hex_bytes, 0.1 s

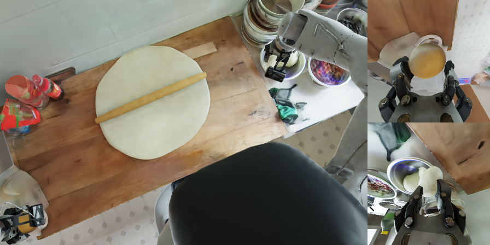R 359 937 450, 2 100 6, -94 0 35, 27. L -572 939 -180, 0 100 0, 25 0 -97, 81. Camera 1023, 0 98 19, 100 0 0

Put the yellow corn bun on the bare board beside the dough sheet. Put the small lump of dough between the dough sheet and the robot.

8048057FE800800800D5180080080080080080054E
